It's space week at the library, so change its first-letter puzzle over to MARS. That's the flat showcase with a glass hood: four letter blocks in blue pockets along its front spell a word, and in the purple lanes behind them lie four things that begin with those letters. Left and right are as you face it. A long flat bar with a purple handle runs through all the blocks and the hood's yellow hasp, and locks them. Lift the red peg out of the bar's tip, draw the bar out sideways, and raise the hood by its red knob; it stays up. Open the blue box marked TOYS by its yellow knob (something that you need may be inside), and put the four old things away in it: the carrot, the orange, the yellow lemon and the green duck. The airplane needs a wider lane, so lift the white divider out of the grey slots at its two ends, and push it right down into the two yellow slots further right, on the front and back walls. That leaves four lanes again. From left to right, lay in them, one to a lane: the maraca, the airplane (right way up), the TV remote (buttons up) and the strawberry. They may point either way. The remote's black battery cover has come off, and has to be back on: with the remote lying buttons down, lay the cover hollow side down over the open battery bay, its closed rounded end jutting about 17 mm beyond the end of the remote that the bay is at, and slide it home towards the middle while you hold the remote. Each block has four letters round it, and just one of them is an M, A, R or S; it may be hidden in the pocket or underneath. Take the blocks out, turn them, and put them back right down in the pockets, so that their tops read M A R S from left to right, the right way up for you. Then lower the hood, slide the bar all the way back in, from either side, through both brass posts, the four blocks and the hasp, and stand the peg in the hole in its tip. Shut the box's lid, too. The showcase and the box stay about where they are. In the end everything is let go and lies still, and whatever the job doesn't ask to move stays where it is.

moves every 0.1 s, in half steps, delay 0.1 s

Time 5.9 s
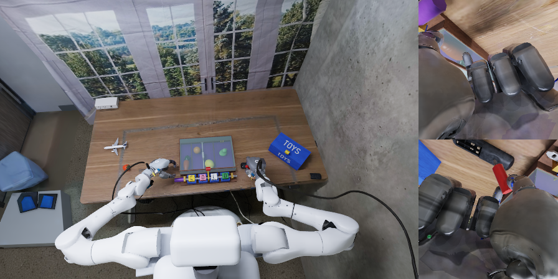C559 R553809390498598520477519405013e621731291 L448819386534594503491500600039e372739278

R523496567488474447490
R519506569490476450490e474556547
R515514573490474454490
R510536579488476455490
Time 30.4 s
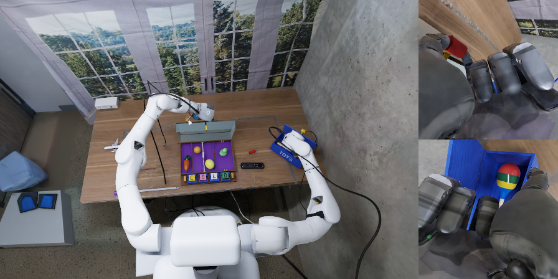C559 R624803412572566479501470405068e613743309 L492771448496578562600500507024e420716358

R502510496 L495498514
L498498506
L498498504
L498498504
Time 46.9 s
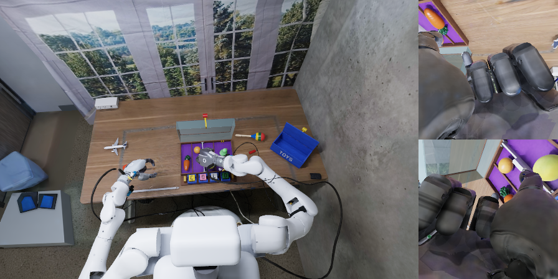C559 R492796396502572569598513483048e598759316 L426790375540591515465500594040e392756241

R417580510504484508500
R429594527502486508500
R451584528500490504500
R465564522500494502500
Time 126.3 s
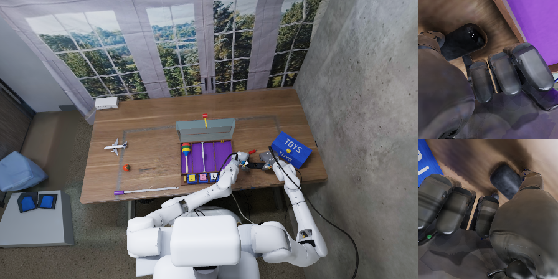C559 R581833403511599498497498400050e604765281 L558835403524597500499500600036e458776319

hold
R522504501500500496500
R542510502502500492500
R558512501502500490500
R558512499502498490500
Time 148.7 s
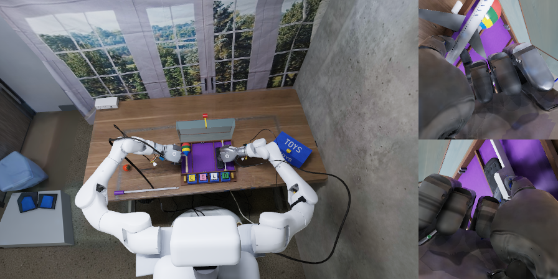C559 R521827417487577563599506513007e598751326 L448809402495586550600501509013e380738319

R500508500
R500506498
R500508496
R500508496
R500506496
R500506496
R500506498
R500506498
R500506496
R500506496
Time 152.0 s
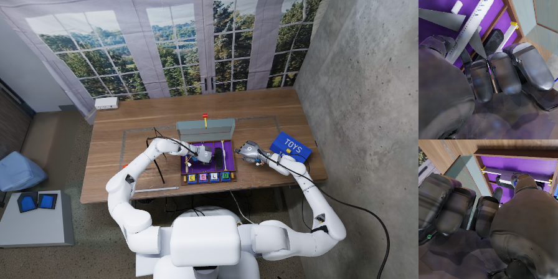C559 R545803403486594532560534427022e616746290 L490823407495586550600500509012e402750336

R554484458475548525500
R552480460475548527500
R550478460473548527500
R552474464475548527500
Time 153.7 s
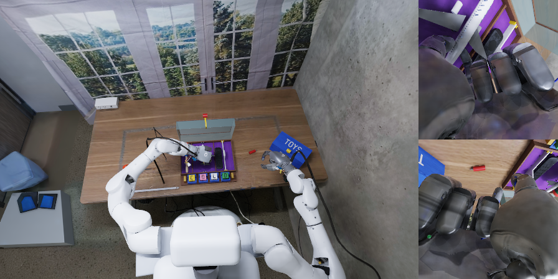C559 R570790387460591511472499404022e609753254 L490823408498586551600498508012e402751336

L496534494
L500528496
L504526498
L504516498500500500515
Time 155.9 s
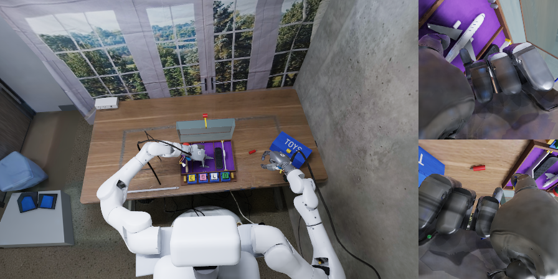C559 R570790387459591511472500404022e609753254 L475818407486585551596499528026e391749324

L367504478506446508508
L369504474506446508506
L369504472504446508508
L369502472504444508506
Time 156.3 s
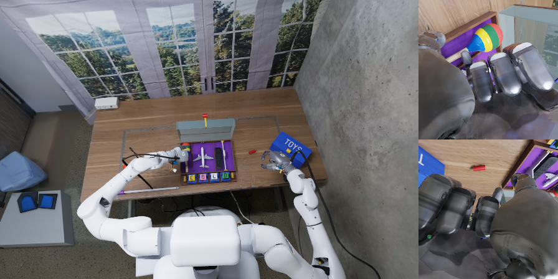C559 R570790387459591511472500404022e609753254 L447819404461581543577503563036e379746306

L367504474506444508507
L367504474506446508505
L367506472504446508507
L367504474504444508506e492488456
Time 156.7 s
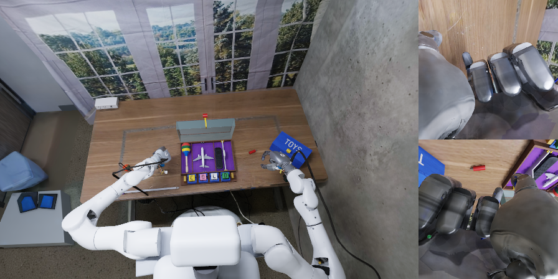C559 R570790387459591511472500404022e609753254 L422819401444577530550503587043e373739294

L367504476504444508507e498502462
L367504476504444508505
L375504480504448508506
L383504483506452506505
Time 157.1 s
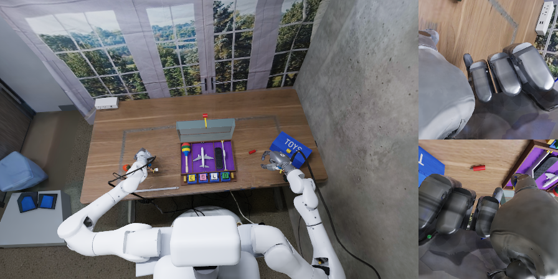C559 R570790387459591511472500404022e609753254 L395819396432573507512503599051e372739288

L412504488504464504500
L436504491502474504500e511530486
L468500497502488502500e509526488
L486502497
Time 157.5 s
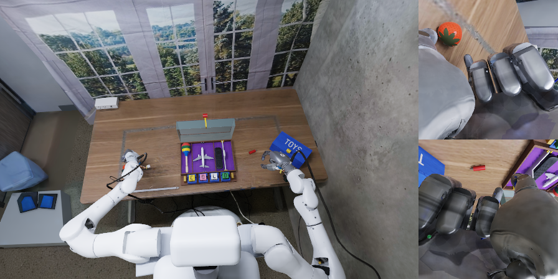C559 R570790387459591511472500404022e609753254 L380819394429570493490500599053e373741286

L494500500
hold
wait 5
L486516507500508500500
L469530515500516500500
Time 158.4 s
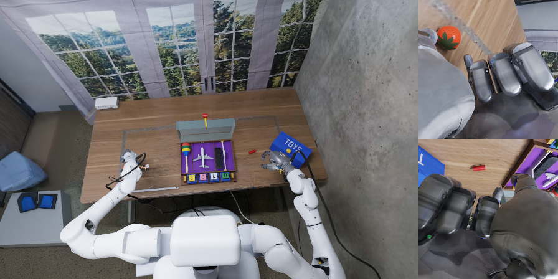C559 R570790387459591511472500404022e609753254 L379820394430571493490500600053e373742285

L460538508498514502500
L466540504498512502500
L482540501498506502500e511532486
L490540496e517542487
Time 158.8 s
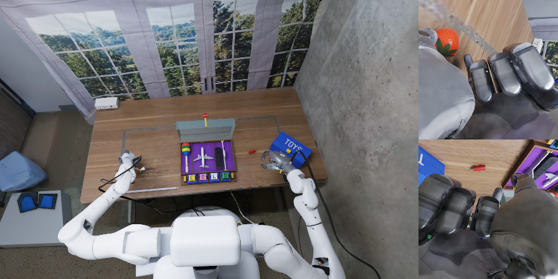C559 R570790387459591511472500404022e609753254 L373827397429570501500500600053e373741284

L498524496500498498460
L496504500500498500460
L498498500500500500469
L500498502502500500470
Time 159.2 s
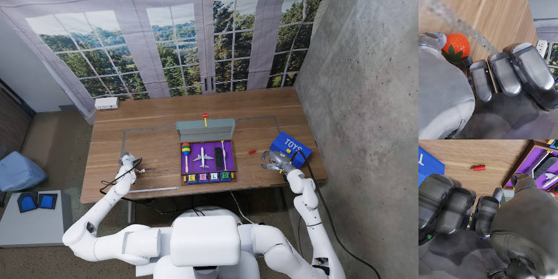C559 R570790387459591511472500404022e609753254 L373831396429571500500500600033e375746283

L498498502502500500470
hold
hold
hold
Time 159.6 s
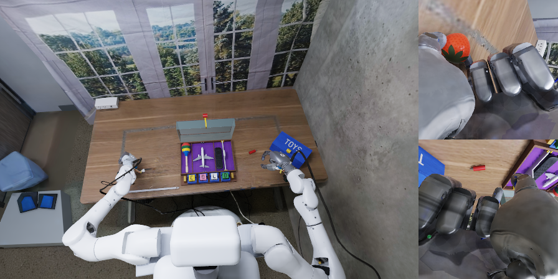C559 R570790387459591511472500404022e609753254 L373831396429571500500500600033e374744283

hold
L500474500
L500450500
L518436505500504502490
L534440506500508500490
L572446505500518498490e500500490
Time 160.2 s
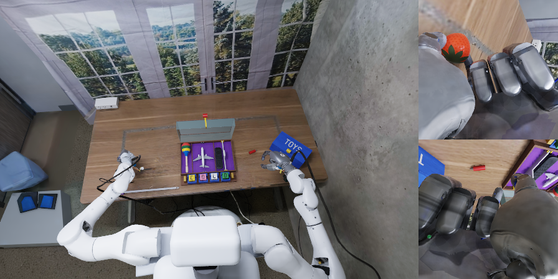C559 R570790387459591511472500404022e609753254 L374822396429571500501501600033e373740283

L596446506500522500490e506518490
L622450506500526498490
L632446512502530498490
L640456512502532498490
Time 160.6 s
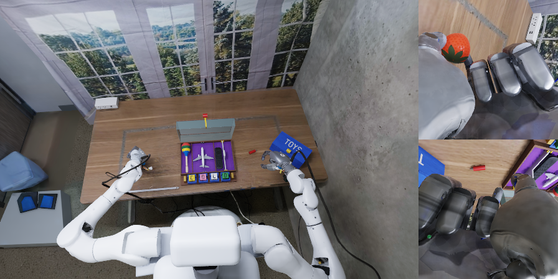C559 R570790387459591511472500404022e609753254 L396811397430571512519502598033e373743284

L642468510500532498490e521550531
L646482511500532498490e530562537
L648488513500532498490
L648494511500532498490
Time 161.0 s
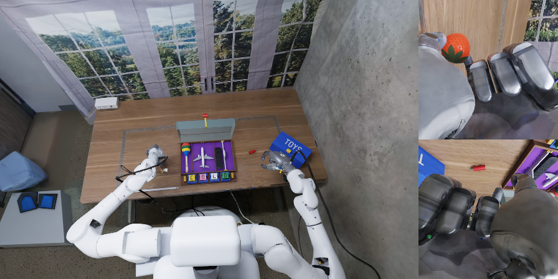C559 R570790387459591511472500404022e609753254 L420807398434571525537502593033e377750289

L650494511500532498490
L648496509500532498490
L648494509500534498490
L644496509498532498490
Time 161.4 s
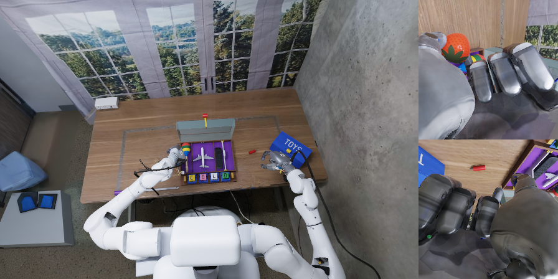C559 R570790387459591511472500404022e609753254 L449807400442572538557502582033e386760300

L642498510498532498490
L642498510500532500490
L642498510500532500490
L642506508500532500490
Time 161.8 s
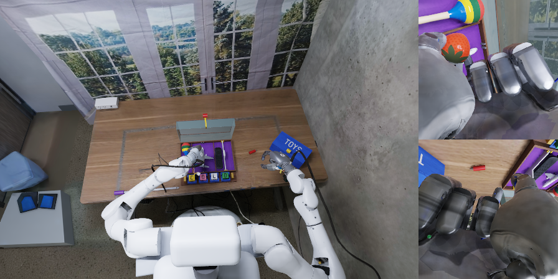C559 R570790387459591511472500404022e609753254 L477807401452573549574502568033e399767313

L638514510500530500490
L636528506498530500490
L634538506498530500490
L624546506498528500490
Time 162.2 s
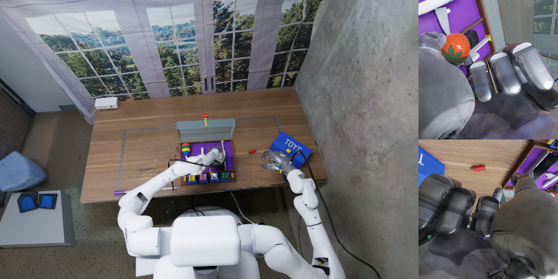C559 R570790387459591511472500404022e609753254 L505811403465573558586502550033e414769325

L616550505498528502490
L588542504500520502490
L564532503500514502490
L530518501500508502490
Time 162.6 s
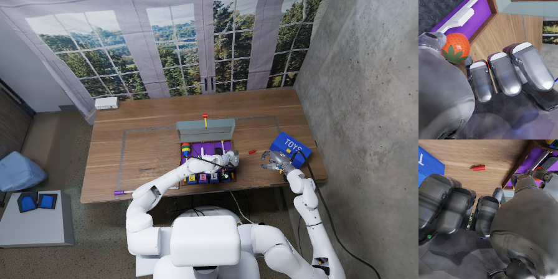C559 R570790387459591511472500404022e609753254 L526819404475574563594502535033e426768332

L510504500
hold
hold
hold
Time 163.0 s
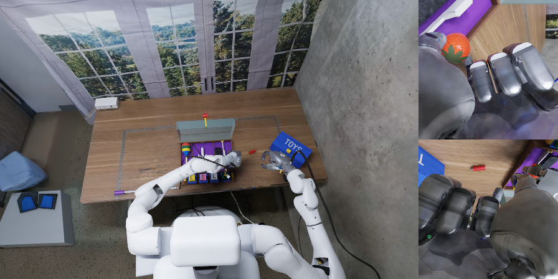C559 R570790387459591511472500404022e609753254 L529820404476574563594502533033e428768333

L502514500500502496490
L502526498500502492490
L496536496
L496536494
L500522496498500500524
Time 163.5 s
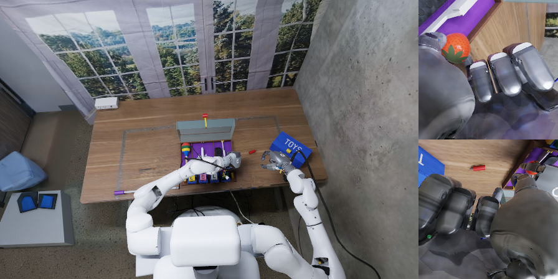C559 R570790387459591511472500404022e609753254 L529825404479574564595499532033e427769332

L500510498500500500524
L500502498500500500519
L502502496
L502502496
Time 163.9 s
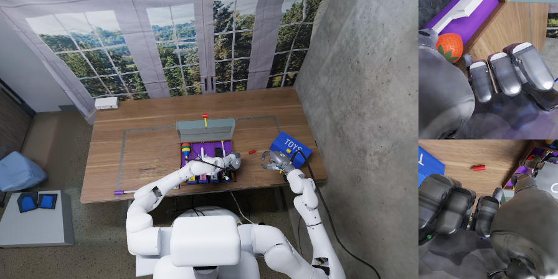C559 R570790387459591511472500404022e609753254 L529826404479574564595499532051e427769331

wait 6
L500476500
L500452500
L494438504500496496500
L484440505498492492500
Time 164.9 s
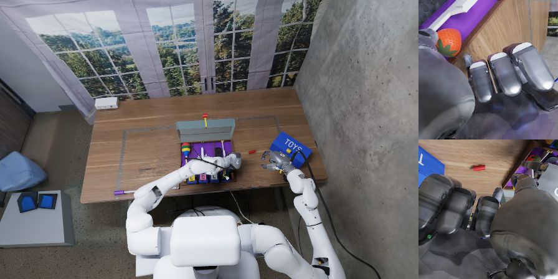C559 R570790387459591511472500404022e609753254 L529822403479575563595500533051e427769331

L460464492491480484500
L443484483485468475500
L427500475479460469500
L421502468478458465500
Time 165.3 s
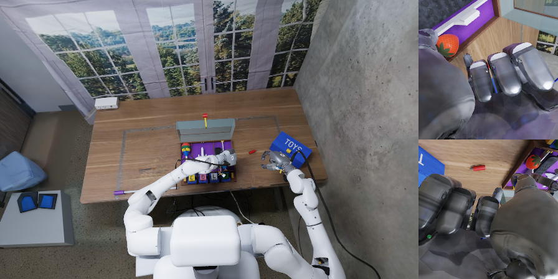C559 R570790387459591511472500404022e609753254 L521815400480583553587490548051e420772324

L417502468476456463500
L419504466476456463500
L417504468476456465500
L415504466476456465500
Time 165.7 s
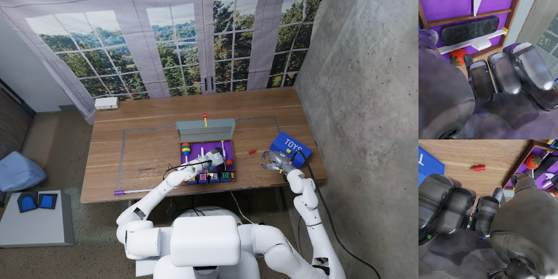C559 R570790387459591511472500404022e609753254 L506815394491594532565481574051e410778304

L415504468478456465500
L415506466477456467500
L413506466475456467496
L413504466475456467500
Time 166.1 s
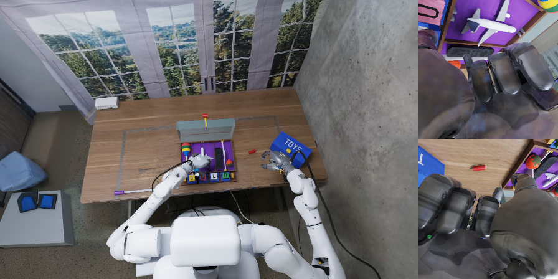C559 R570790387459591511472500404022e609753254 L491816387510598515534482592051e404779283

L413506468477456467500
L415506466477456467500
L429510473479464475500e497484424
L441514479485472481500e499484442
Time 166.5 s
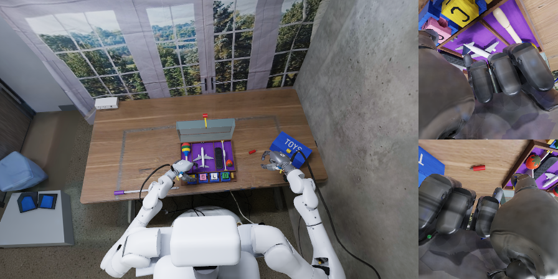C559 R570790387459591511472500404022e609753254 L477816380531595504502495600050e403777265

L464530488492484490500
L480550493496492496500
L492552496
L498544498
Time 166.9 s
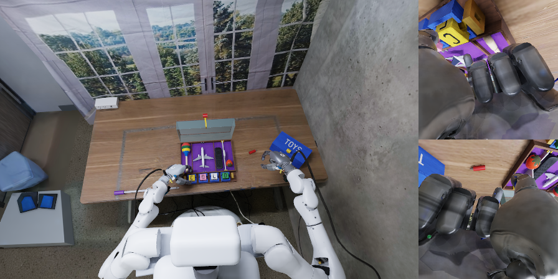C559 R570790387459591511472500404022e609753254 L471823378537593503492500600050e403775258

L500524500500500500460
L500510500500500500460
L496504502500500502469
L498502502500500502469
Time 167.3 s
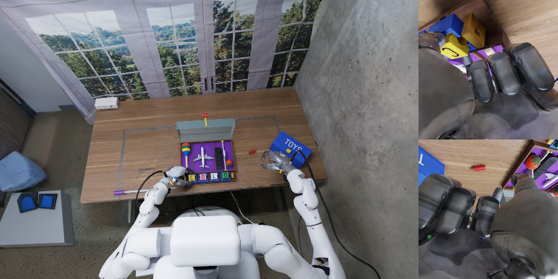C559 R570790387459591511472500404022e609753254 L471827378538593503491500600034e404776258

L498502502500500502469
hold
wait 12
R486494497498494508500 L498476500
R470488495495488516500 L498452500
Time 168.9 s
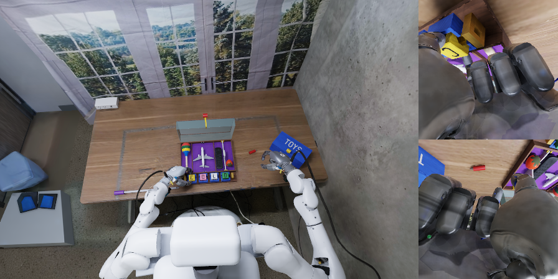C559 R569790387458590511473499404022e609753254 L471826378537593503492501600034e404776258

R454478496493482524506 L500426502498502492490
R438472495491476532506 L504418500497504486490
R426468493488470538507 L508420496491510470490
R420466492486468539505 L512420495486516455490
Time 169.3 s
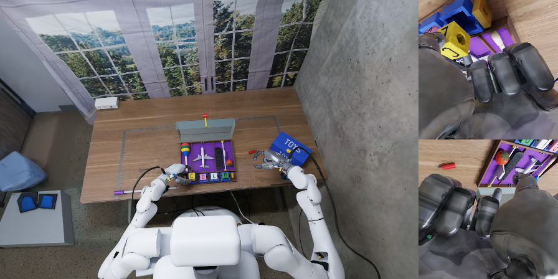C559 R557785384440580497489488401028e610755260 L473814376546589496495507600034e402775259

R418464496488466542506 L502432500482514451490
R416466496488466542505 L502434502480514451490
R416468496486466541506 L508436498480516449490
R412466494486466541505 L510436498480516449490
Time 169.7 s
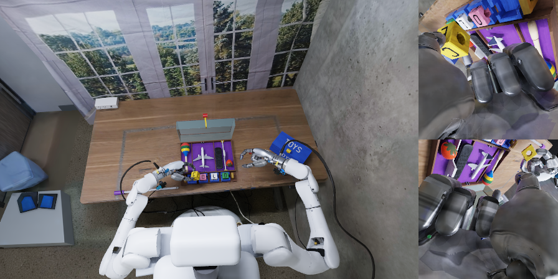C559 R540777381422556473519479404035e609758274 L477800373573564476513521597034e402776264

R412466494486466541506 L512440497478514449490
R410464494486466543505 L514438497478514447490
R406464496486466545506 L518438493478516447490
R404464494488468545505 L518440493478518447490e524516535
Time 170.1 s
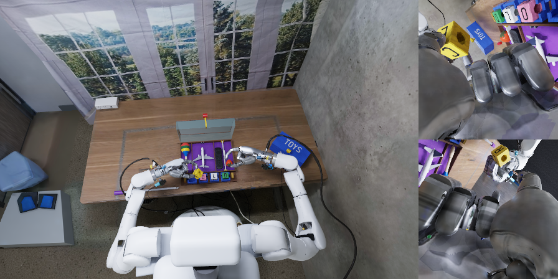C559 R522771378419527448548480415042e603765290 L480786370587526459534527590034e407780271

R410464494488470542506e442526579 L520440491478518447490e525514531
R416466494488470540500e444516578 L522444491478518447490
R436480495491476528500 L525442489478516447490
R448486498493482520500 L523442489478516449490
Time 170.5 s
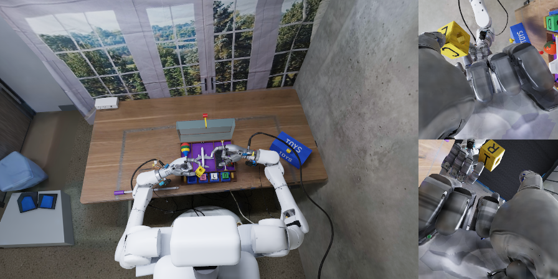C559 R506764376428499431569490428048e591771303 L484773368583484447555523580033e413783277

R474490501498492510500 L519454489482514459490e520508509
R490496502e509488514 L514466493487510469490e508502508
Re520486509 L510486494495506488490
R502508498 L506496498
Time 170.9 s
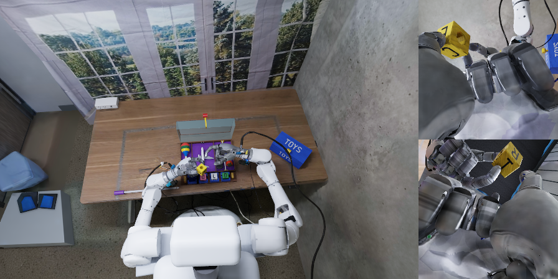C559 R501761376432493427573494432048e587772308 L487765366571457444567516572033e418785279

R502504500
hold
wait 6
R500514504492512498500 L498510508494488502490
R502528508484522495500 L495522516488478505490
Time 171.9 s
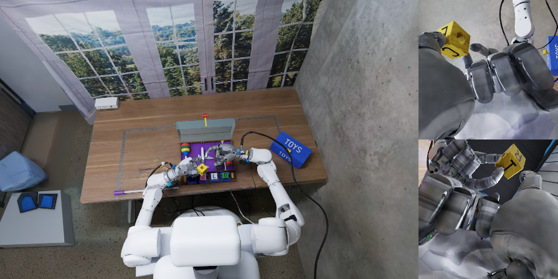C559 R501762376431492428572492431048e589771307 L487765367571457445566517573033e418785278

R506550504474536491500 L493542520480464509490
R506562504466546490500 L491552528475452511490
R506572496462550488500 L491558528473448513490
R504574494462550488500e545474384 L491558526471448513490
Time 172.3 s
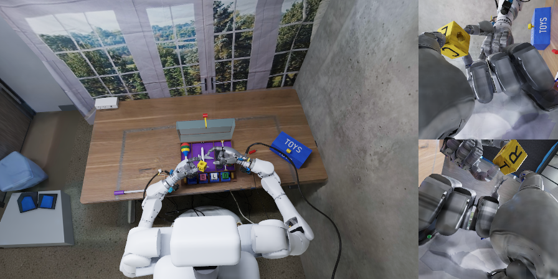C559 R502771381412485454548475416048e596770291 L486774374587457474541532585033e420784264

R504570492462548488500e535472397 L491554524473448513490
R500568492462548490500 L491552524473448511490
R498552490470538493500 L495540518478460507490
R497538488478528495500 L502528510484472505490e528488461
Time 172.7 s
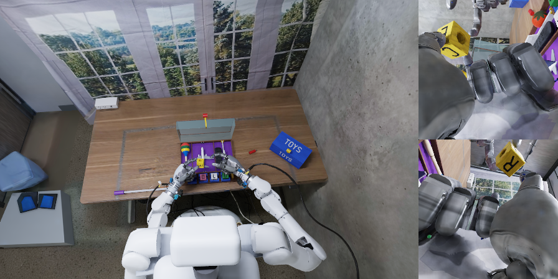C559 R503784384401486492514451414048e602767273 L484785381593465515505551586033e428781248

R498516494490514498500 L502512504492486504490e509492482
R496502492 L506502496
L502500496
hold
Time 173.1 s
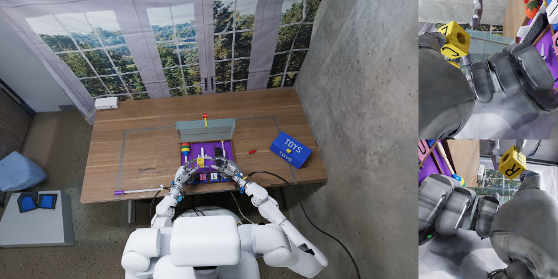C559 R503788383401487502505444417048e602766267 L484788382591468526496555583033e431780244

hold
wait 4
R480500501498500500500
R462500500496500502500
R448494500
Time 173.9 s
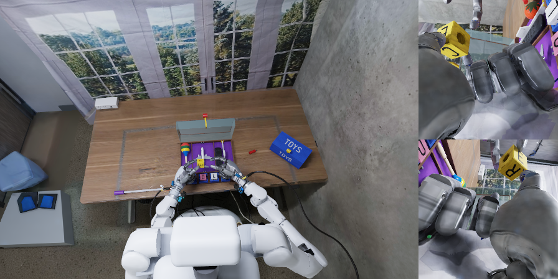C559 R500788383401487503505443418048e600767268 L484788381591468526496555583033e431780244

R446492502498498502500
R454490502
R462490500
R478494501500500502460
